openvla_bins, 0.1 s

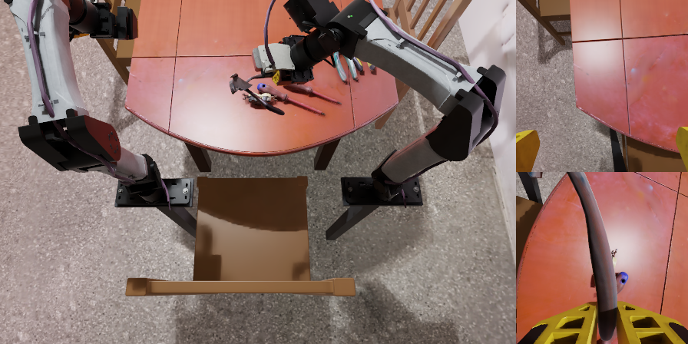R 42 -227 767, -53 14 83, -23 -97 2, 12. L -329 -309 722, 3 -13 99, 100 3 -3, 94. Camera 866, -2 -34 -94

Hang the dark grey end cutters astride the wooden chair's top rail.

117 141 111 132 110 117 0 128 128 128 128 128 128 255
